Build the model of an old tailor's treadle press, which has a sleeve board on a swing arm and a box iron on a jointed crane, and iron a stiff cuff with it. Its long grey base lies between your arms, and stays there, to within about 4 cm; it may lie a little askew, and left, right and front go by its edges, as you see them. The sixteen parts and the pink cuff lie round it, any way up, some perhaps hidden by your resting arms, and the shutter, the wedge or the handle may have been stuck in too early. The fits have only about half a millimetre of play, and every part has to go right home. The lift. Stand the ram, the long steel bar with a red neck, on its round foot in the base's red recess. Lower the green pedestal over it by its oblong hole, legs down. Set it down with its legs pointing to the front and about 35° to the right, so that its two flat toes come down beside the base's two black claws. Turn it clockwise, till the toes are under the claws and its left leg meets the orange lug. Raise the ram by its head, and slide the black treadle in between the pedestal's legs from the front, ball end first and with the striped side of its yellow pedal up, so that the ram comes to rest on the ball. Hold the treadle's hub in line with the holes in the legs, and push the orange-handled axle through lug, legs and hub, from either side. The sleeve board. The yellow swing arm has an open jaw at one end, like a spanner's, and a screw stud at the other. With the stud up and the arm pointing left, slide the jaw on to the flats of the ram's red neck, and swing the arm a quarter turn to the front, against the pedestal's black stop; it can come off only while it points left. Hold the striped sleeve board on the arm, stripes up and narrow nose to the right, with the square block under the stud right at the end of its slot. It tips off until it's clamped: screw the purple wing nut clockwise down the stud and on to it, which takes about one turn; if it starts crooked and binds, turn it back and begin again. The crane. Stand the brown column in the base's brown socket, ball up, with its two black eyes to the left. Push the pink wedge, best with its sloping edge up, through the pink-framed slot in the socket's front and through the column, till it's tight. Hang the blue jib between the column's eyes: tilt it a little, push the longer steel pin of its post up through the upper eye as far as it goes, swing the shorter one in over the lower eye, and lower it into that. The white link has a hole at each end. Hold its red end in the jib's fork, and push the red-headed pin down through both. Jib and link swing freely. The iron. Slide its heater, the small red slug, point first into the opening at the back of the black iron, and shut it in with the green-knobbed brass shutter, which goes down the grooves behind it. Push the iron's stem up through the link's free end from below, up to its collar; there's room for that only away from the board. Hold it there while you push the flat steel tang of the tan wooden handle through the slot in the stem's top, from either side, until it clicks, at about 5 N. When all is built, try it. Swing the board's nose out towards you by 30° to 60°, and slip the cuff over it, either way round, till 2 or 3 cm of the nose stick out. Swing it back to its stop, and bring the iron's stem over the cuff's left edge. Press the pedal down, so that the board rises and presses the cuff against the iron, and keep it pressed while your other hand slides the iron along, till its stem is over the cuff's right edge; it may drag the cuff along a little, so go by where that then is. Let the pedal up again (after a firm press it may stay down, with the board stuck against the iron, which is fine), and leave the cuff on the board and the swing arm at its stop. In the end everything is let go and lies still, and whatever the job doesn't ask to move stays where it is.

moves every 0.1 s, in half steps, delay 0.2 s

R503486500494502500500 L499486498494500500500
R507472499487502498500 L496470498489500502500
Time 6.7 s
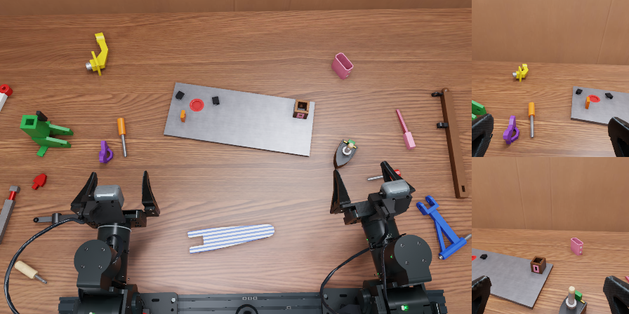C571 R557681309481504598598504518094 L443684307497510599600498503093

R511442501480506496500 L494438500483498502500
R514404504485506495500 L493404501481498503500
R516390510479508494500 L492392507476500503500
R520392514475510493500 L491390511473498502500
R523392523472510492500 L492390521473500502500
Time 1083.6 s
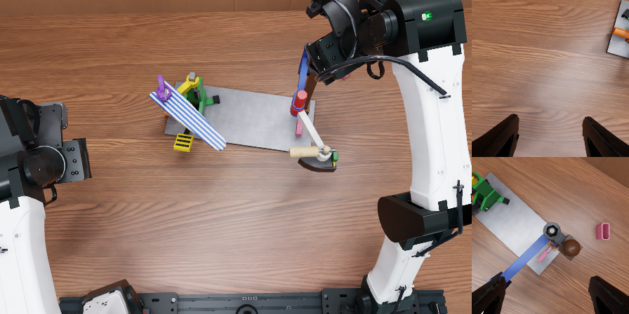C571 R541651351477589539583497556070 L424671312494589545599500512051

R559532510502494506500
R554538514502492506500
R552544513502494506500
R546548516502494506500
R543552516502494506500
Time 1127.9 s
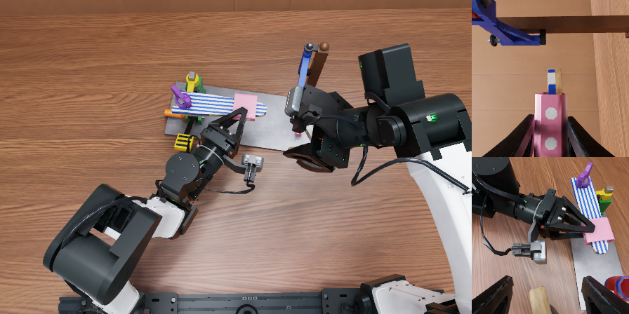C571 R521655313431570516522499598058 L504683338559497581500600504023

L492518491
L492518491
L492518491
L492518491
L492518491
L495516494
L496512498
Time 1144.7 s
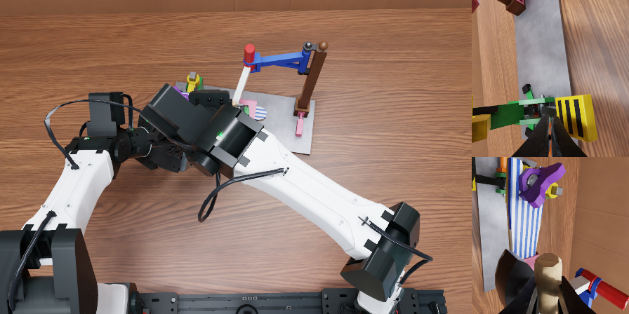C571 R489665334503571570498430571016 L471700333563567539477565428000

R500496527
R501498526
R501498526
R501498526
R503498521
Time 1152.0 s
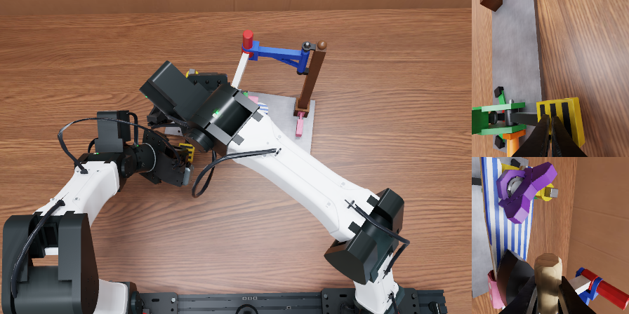C571 R489665342504572570497430572016 L471712328563568537478562425000

L487538485492496509500
L487536485492496509500
L485532486492496509500
L485532486492496509500
L485532486494496508500
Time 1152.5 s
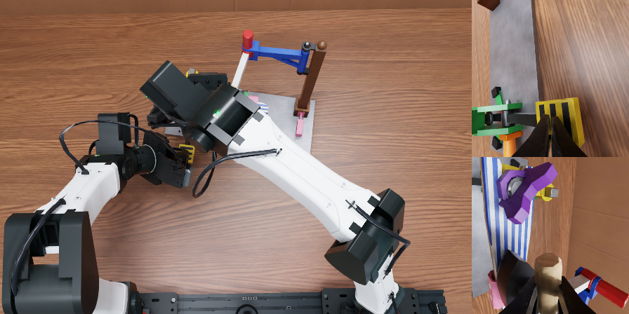C571 R489665342504572570497430572016 L471713328563568537478562425000

L485532486494496508500
L485530486492498509500
L487530488492498509500
L487528488494498508500
L485534486492496509500
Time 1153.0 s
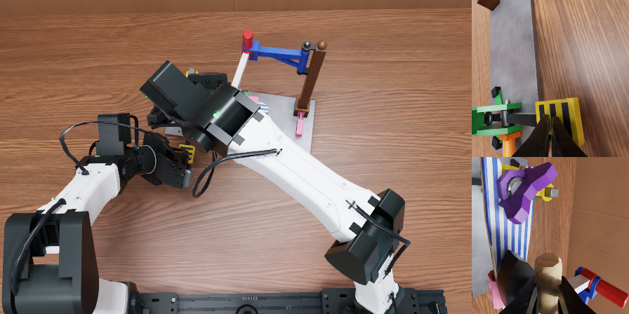C571 R489665342504572570497430572016 L471713328563568538477563425000

L483538483489496509500
L482544479486496512500
L480550477486494512500
L479552476485494513500
L480550475485494513500
R497504500 L480546477486494512500
R497504500 L480544477486496512500
R497504500 L480544477486496512500
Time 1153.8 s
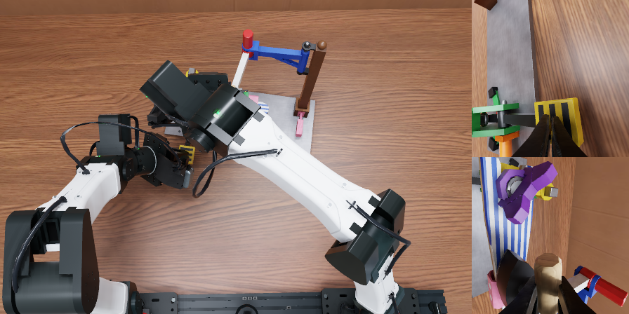C571 R489664342505571570497430571016 L471714327563568537477562425000

R497504500 L480544477486494512500
R497504500 L482544479486494512500
R497504500 L482542479488494511500
R497504500 L480542477489494512500
L480544477486496512500
L480542477486494512500
L482542479486494512500
L482542479486494512500
L482542479486496512500
L482542479486496512500
L482540479488494513500
L482540479486494512500
L480542477486494512500
L479540479486494512500
L482540479486496512500
L482540479486494512500
L482540479488494513500
R506504500 L482540479486494512500
R513504499 L479542479486494512500
R519504497 L480540480488494513500
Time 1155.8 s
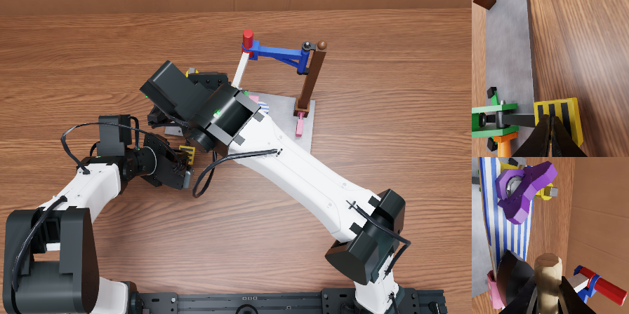C571 R489664342505571570498430571016 L471714327563568537477562425000

R526506493 L482540479486496512500
R530506495 L482540479486494512500
R533506495 L482540479489494512500
R539508495495498494490 L482540479486494512500
R543508494496500493490 L482540479486496512500
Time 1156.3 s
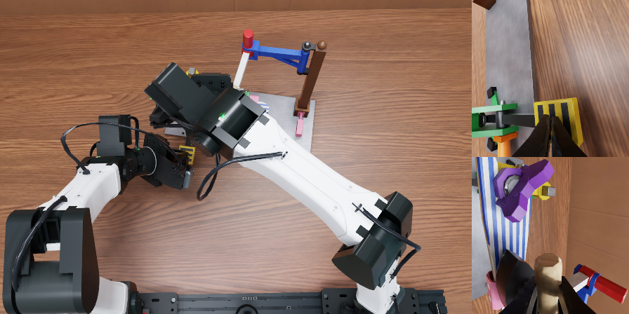C571 R490664341502570571499429570016 L471714327563568537477562425000

R546508497496500493490 L482540479486494512500
R548508498496502493490 L482540479488494513500
R550508499495502491490 L482540479488494513500
R550508499496502493490 L480540480486494512500
R548508500498502491490 L479540479486494512500
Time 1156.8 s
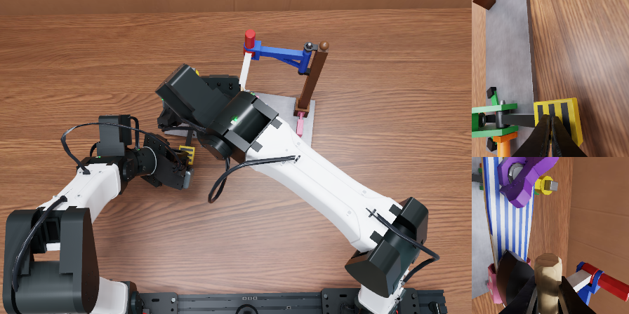C571 R493664340501571571499429571016 L471715327563568537477562425000

R550510499498504491490 L480540480489494512500
R551510501496504490490 L482540479489496512500
R550510499498504491490 L482540479486496512500
R545510500498504491490 L482540479488494511500
R545510500498504491490 L480540480488494511500
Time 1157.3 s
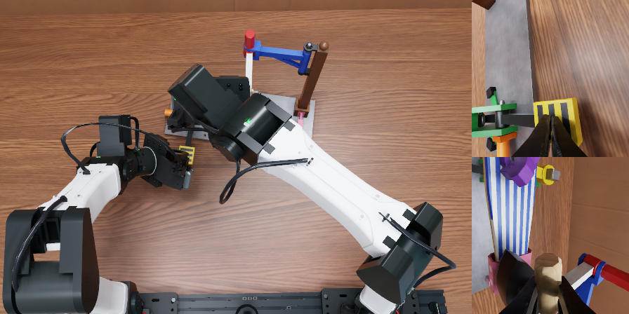C571 R497664340500571571499429571016 L471715327563568537477562425000

R547510502496504490490 L482540479488494511500
R545510500496504490490 L482540479489496512500
R540510500498504491490 L482540479488496511500
R535510501498504491490 L480538480489496512500
R534510502498504491490 L480538480488494511500
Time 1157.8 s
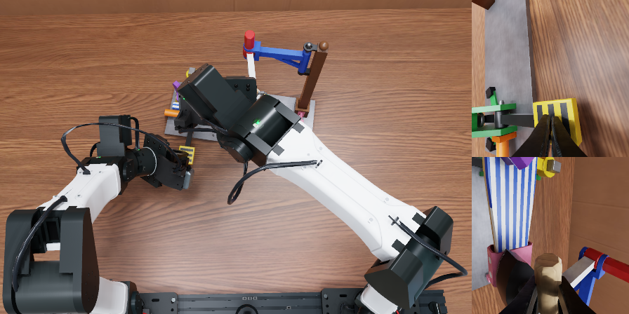C571 R499664340500571571499429571016 L471715327563568537477562425000

R534508502498504491490 L481538482489494512500
R533510501496504490490 L481538482488494511500
R533510501496504490490 L480538480489496512500
R533508501498504491490 L480538480489496512500
R534508502498504491490 L481538482489494512500
R538508501498504491490 L481538482488494511500
R542510503498506491490 L480538480488494511500
R548510503498506491490 L481538482489496512500
R549510505498506491490 L481538482489496512500
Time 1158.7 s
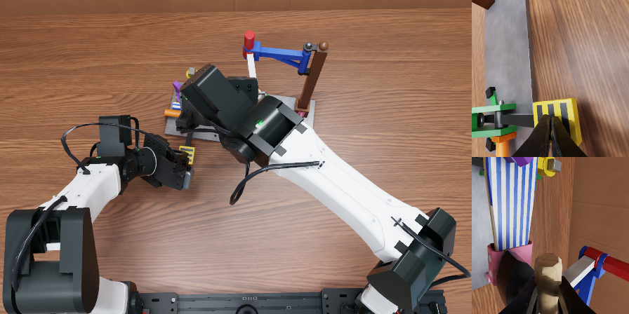C571 R500664340499571571498429571016 L471715327563568537477562425000

R551510503496506490490 L481538482489494512500
R552510505496506490490 L481538482489494512500
R545510503498504489490 L481538482489494512500
R541512504498504489490 L481538482489496512500
R537510502499504490490 L481536482489496512500
